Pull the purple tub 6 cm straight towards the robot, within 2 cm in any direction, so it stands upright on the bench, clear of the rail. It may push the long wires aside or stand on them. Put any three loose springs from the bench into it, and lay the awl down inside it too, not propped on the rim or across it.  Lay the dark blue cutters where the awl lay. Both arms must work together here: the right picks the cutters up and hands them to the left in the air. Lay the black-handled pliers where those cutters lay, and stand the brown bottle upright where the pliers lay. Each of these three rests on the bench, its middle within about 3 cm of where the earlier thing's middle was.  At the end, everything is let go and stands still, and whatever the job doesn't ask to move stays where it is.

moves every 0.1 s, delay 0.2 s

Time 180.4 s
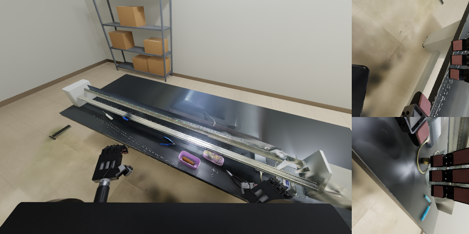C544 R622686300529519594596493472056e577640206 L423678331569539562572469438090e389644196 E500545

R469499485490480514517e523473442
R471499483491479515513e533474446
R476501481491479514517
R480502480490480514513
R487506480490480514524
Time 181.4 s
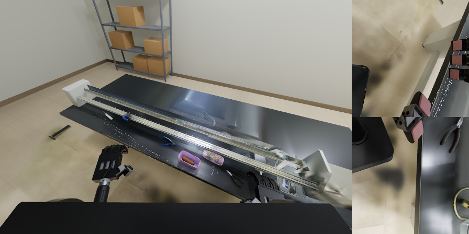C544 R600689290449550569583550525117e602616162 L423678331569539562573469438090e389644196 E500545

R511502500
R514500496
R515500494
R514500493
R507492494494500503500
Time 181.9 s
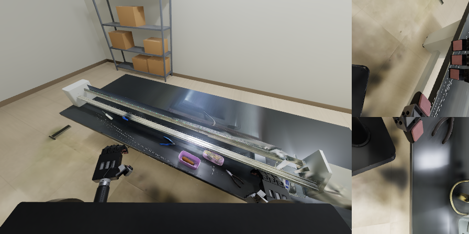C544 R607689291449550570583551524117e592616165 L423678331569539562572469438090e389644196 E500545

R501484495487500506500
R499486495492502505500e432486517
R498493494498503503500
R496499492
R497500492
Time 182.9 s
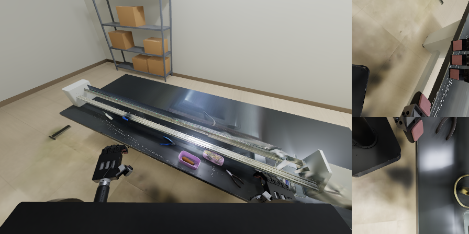C544 R605687288448552568582554521117e591612162 L423678331569539562573469438090e389644196 E500545

R482503500506499497500e505501499
R484507484509500496500
R483510470513500494500
R493502487511507489493
R504491510508516486493
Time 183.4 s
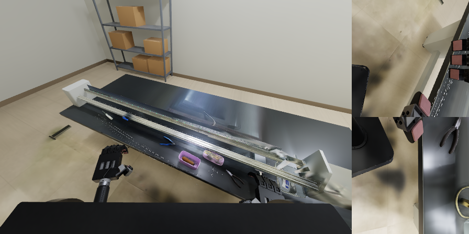C544 R596690283452543577585543529117e595616164 L423678331569539562572469438090e389644196 E500545

R511490518508521487488
R517494519509521487487
R522497518509519487489
R526499516509520487486
R531500514508520486487
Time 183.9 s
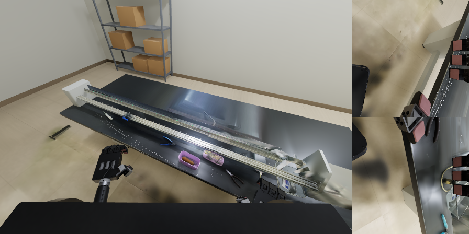C544 R603687289490538592598517504091e581623175 L423678331569539562573469438090e389644196 E500545

R534500514508520486486
R539500512509520486489e504534561
R542499512509520486486e513533566
R546499512509520486482
R549500511509520486480
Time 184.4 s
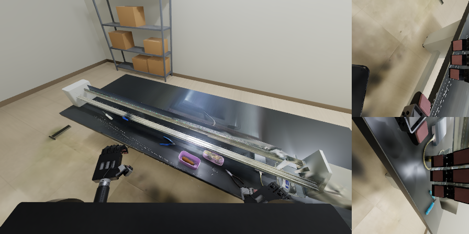C544 R624686295539517591592491463057e577640207 L423678331569539562572469438090e389644196 E500545

R528501507505511492500
R507500504
hold
hold
hold
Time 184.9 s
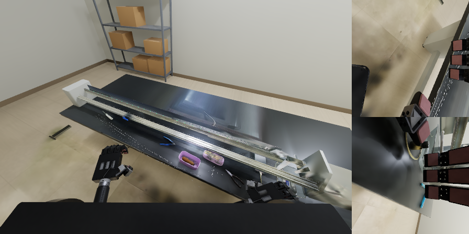C544 R637686298555504583583483446037e583648229 L423678331569539562573469438090e389644196 E500545

hold
R504501505
R509502509499501500500
R508501510
R505500510
R503500508
R503500506
R503500502500500500496
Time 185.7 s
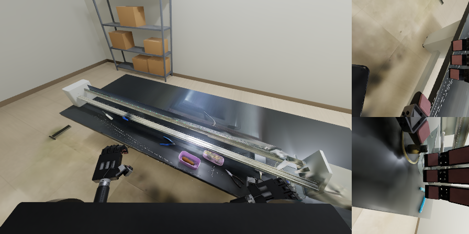C544 R640687302556505583582483446037e584648232 L423678331569539562573469438090e389644196 E500545

R504500499
R503500499500500500494
R502500500500500500493
R501500500500500500494
R500500500500500500494
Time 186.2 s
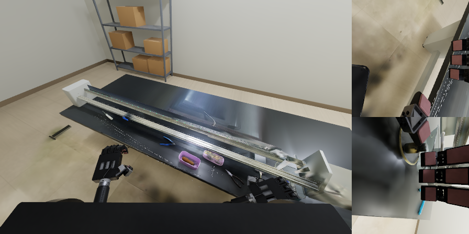C544 R641687303556505583582483446026e585648233 L423678331569539562573469438090e389644196 E500545

R500500500500500500496
R500500499500500500493
hold
hold
hold
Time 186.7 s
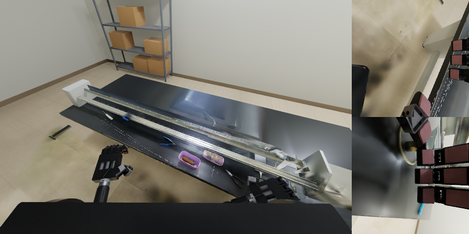C544 R641687303556505583582483446013e585648233 L423678331569539562573469438090e389644196 E500545

hold
R500497499
R500494499
R500493497
R499492496
R498493492
R498493489
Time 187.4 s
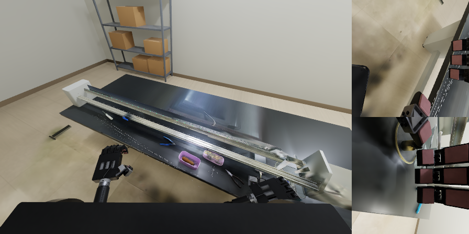C544 R641684302556505583582483446013e584648230 L423678331569539562573469438090e389644196 E500545

R499496493
R500499498
hold
hold
R499501501502499500518
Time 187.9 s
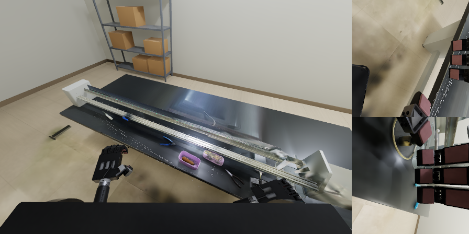C544 R641682299556505583582483446013e584648226 L423678331569539562573469438090e389644196 E500545

R499502502504498499518
R499502503504498497509
R499502504505498497500
R499507505507497497500
R499511506509496496500
R500508505504498497500
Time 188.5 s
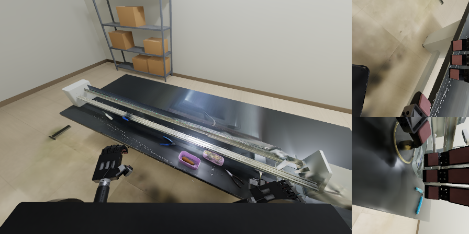C544 R640683301552495585584485448035e585648230 L423678331569539562572469438090e389644196 E500545

R501505502
R501503500
hold
hold
hold
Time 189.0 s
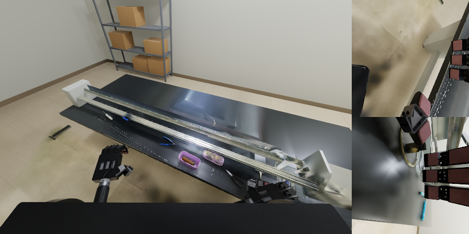C544 R640687302549489586585484450035e589649241 L423678331569539562573469438090e389644196 E500545

hold
R500500504
R500500507
R501500507
R502500506
R503499503
R504500501
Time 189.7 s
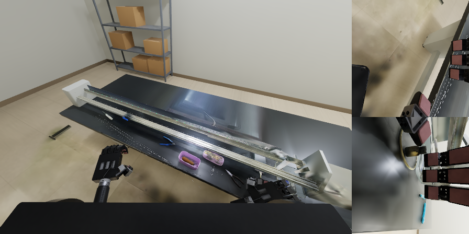C544 R640687305549489586585484450035e589649243 L423678331569539562573469438090e389644196 E500545

R503500500500499500492
R502500500500499500493
R500500499500500500495
R500500500500500500493
hold
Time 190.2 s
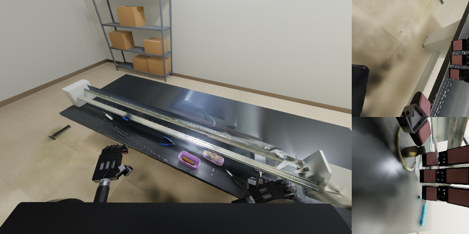C544 R641686305549489587585485450024e590650242 L423678331569539562573469438090e389644196 E500545

hold
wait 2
R500500500500500500493
R500500500500500500493
hold
hold
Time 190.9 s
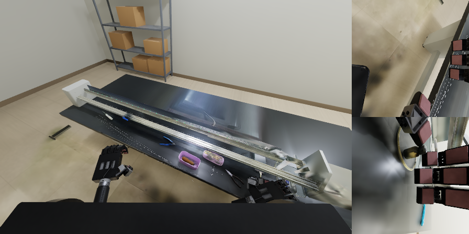C544 R641686305549489587585485450013e590650242 L423678331569539562573469438090e389644196 E500545

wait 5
R500498499
R500495499
R499493497
R499493495
R499493492
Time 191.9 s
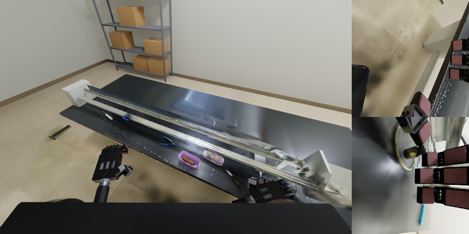C544 R641685305549489587585484450013e589650239 L423678331569539562573469438090e389644196 E500545

R499493489
R499496493
R499499498
hold
hold
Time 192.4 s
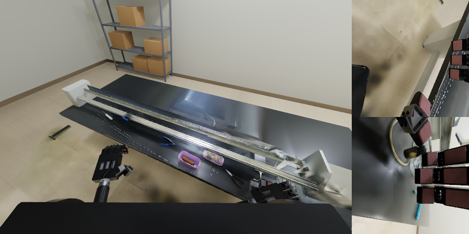C544 R641682301549489587585485450013e587649230 L423678331569539562573469438090e389644196 E500545

hold
R487501487500496503500
R474502475499492506500
R469503470499492506500
R469504469499492506500
R482509481499495504500
R494513492
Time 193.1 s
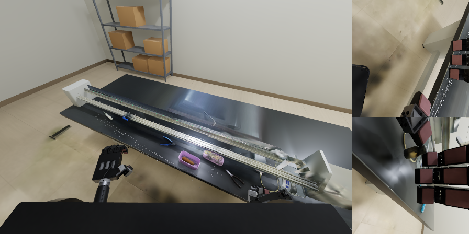C544 R630683292540493591591491460013e582646217 L423678331569539562573469438090e389644196 E500545

R499511498
R500507500
R500502501499500500510
R500500500499500500510
R499500500500500500507
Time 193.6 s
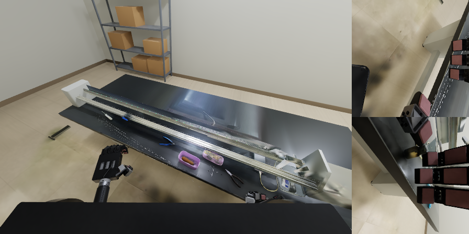C544 R627687288537495593592493462021e581645215 L423678331569539562573469438090e389644196 E500545

R499500500500500500505
R499500500500500500507
R498500500500500500506
R497500500500500500508
R497500500500500500507e504502500
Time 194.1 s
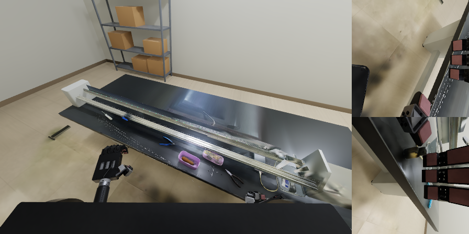C544 R627687288537495593592493462034e581645215 L423678331569539562572469438090e389644196 E500545

Re505502499
R499499502
hold
hold
hold
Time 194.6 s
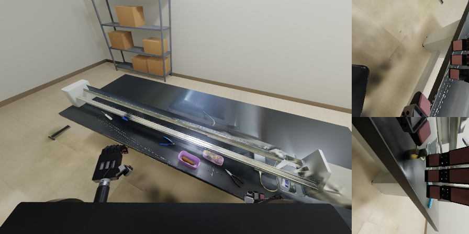C544 R626687288537495593592493462041e582645214 L423678331569539562572469438090e389644196 E500545

R499500494
R497501488
R493497483
R490492480
R484480481500500500509
R479470483500500500509
R479463486500499501529
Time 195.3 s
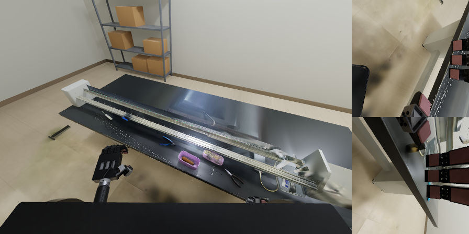C544 R621683280537495593592493462047e579642207 L423678331569539562573469438090e389644196 E500545

R482458490500499501527
R491475494501500500509e499491482
R498494498e504501497
hold
hold
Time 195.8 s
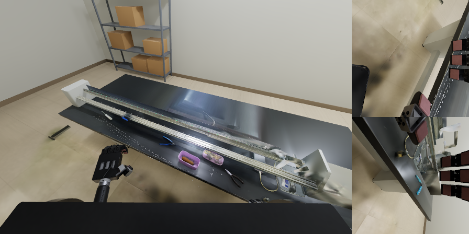C544 R614669276537495593593493463077e575635194 L423678331569539562573469438090e389644196 E500545

hold
hold
hold
hold
hold
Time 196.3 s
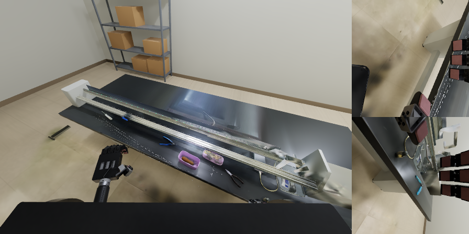C544 R614669276537494593593493463077e576636194 L423678331569539562573469438090e389644196 E500545

hold
hold
hold
hold
hold
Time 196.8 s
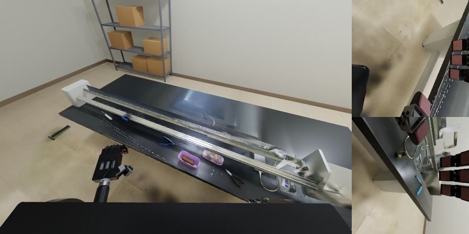C544 R614669276537494593593493463077e576636194 L423678331569539562573469438090e389644196 E500545

hold
hold
hold
hold
hold
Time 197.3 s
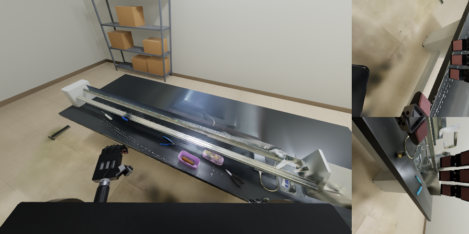C544 R614669276537494593593493463077e576636194 L423678331569539562573469438090e389644196 E500545

done
